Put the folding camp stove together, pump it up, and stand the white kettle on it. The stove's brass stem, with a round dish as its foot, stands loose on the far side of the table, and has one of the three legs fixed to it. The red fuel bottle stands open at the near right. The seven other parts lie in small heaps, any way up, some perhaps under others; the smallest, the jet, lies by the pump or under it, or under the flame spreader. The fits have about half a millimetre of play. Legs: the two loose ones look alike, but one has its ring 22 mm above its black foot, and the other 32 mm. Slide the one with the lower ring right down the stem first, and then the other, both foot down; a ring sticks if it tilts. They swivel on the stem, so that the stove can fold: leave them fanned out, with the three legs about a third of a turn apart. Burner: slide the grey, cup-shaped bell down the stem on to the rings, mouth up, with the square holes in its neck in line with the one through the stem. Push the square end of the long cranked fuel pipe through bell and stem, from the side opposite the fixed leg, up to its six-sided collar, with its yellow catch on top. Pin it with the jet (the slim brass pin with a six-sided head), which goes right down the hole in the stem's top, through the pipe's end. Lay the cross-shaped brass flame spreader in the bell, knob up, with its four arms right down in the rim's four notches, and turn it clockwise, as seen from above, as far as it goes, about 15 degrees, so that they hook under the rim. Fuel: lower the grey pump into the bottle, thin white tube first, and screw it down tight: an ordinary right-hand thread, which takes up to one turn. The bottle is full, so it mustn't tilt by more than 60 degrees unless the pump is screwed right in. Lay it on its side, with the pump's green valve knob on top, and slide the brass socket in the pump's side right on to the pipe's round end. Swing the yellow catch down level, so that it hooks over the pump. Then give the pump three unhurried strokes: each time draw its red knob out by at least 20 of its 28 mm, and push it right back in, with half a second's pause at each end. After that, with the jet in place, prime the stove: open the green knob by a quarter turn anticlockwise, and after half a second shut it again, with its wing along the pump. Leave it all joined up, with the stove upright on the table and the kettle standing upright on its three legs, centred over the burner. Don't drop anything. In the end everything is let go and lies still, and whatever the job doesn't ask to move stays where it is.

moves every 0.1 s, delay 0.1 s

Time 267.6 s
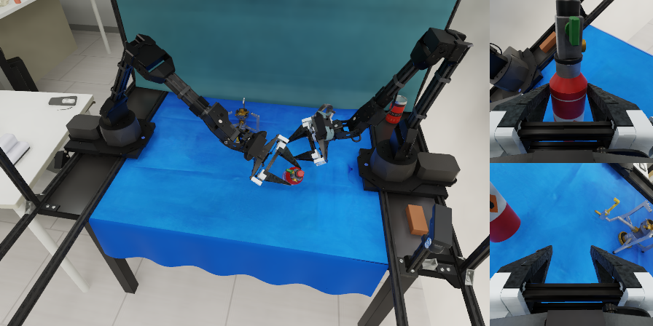C544 R535677446410544502481458589055 L536667406584535458445556438049

R506514509492506500500 L501480508506501496490
R506515508492506500500 L501481508506501497490
R506512506495504499500 L503481507504500497490
R506510503497502498500 L504483506501500497490
R507509502 L505482504499499496490
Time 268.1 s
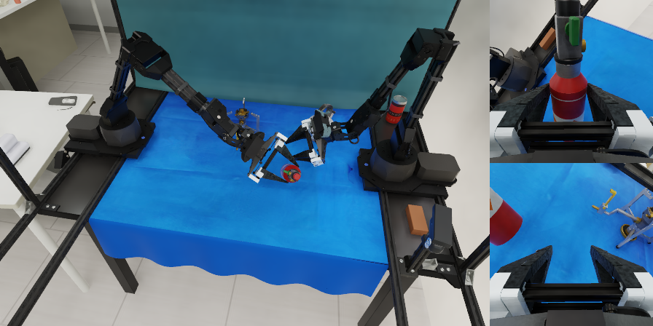C544 R534679449410542504487465593055 L535667407583540460444562445049

R507509501 L505482503498499496490
R507508502 L505482503498499496490
R507509501 L505482503497499496490
R505506501 L504486503498499497490
R504504500 L503490502
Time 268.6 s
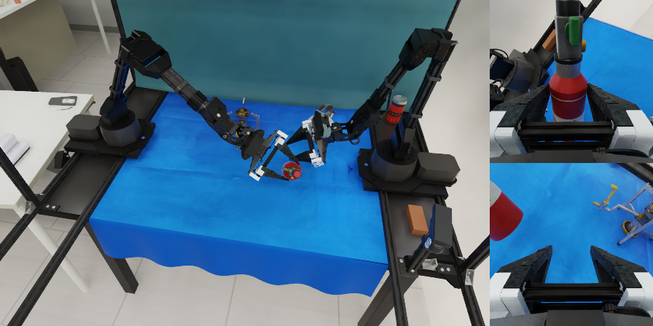C544 R536681449410544504487466593055 L536664408584537460445562444049

R502502500 L501494499
L501497499
L501498499
L501498499
L501498499
L500499498
L501498499
hold
L501498499
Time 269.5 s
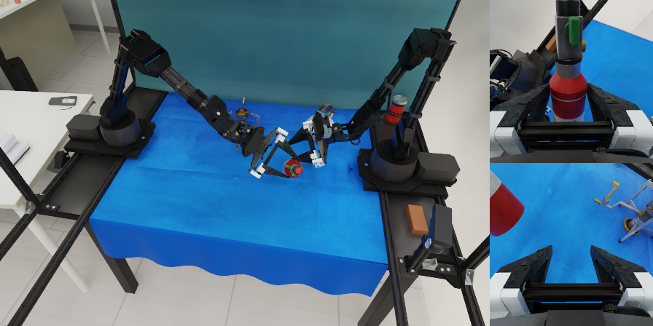C544 R536681449410544504487466593055 L536663408584536460446562443049

hold
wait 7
R499504506494505503500 L496500503508503500490
R498509511487509505500 L493500507516505500490
R498511515483511506500 L491499511520507500490
R498513516483511506500 L490501513520507502490
